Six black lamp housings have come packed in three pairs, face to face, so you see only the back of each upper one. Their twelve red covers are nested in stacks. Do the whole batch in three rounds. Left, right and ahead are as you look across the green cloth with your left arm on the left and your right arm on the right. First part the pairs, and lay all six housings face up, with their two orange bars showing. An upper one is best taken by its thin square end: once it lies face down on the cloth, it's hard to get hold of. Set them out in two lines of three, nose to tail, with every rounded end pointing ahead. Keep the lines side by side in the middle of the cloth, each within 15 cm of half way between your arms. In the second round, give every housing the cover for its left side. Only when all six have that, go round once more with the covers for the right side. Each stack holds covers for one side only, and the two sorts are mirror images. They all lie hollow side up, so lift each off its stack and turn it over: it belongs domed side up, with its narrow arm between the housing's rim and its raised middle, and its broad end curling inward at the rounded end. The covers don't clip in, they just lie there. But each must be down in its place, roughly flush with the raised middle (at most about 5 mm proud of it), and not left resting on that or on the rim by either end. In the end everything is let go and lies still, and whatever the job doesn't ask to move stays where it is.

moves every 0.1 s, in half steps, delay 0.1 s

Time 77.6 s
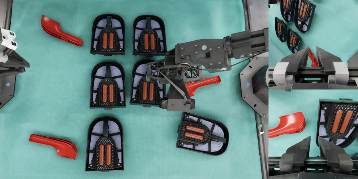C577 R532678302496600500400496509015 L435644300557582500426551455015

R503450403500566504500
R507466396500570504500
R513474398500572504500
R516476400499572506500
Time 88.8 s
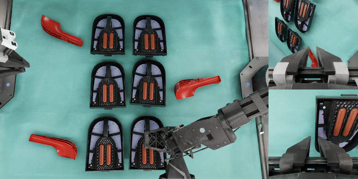C577 R529688257492600499400492504015 L435644300557582500426551455015

R504502500
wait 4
R500482500
R500462500
R498426499
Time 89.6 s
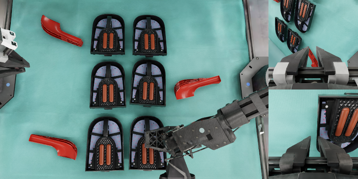C577 R530689258494600500400494503015 L435644300557582500426551455015

R493394496498502503500
R503388523500524507506
R515396549504546509506
R529420572506562513510
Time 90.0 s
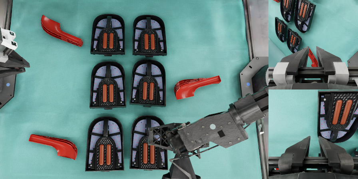C577 R532675260495600502401495512019 L435644300557582500426551455015

R542444589509570512507
R550462594510574511510
R553468593510574511507
R556474588511574513510
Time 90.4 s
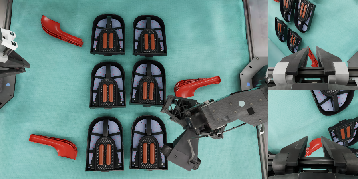C577 R540666273492599511416487552031 L435644300557582500426551455015

R559478588509574515507
R560486586511572516511
R563494585510572518507
R553526570509562515508
